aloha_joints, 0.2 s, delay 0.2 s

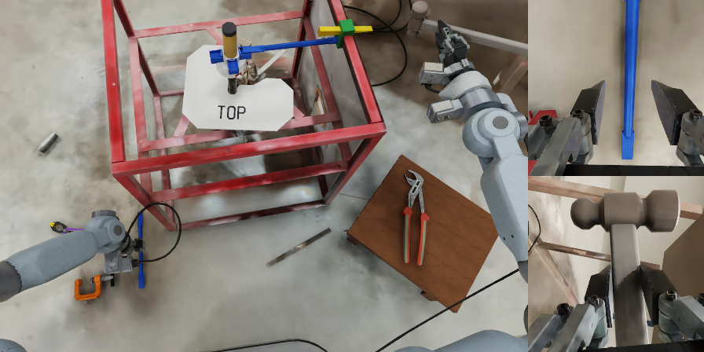R joints -14 13 -17 82 -23 0 -8, 706 -551 633, 99 -2 -12, 12 24 96, 23. L joints -11 -43 100 -83 48 -26 28, 383 308 72, 0 -1 -100, 1 100 -1, 39. Camera 170 -26 1297, 32 -9 -94, -14 -99 5
[-0.198, -0.743, 1.751, -1.443, 0.841, -0.449, 0.495, 0.38, -0.239, 0.220, -0.294, 1.427, -0.399, -0.004, -0.133, 0.23]

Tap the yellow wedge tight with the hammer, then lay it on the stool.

[-0.198, -0.743, 1.751, -1.443, 0.841, -0.449, 0.495, 0.39, -0.542, 0.122, -0.319, 1.514, 0.115, -0.220, 0.255, 0.00]
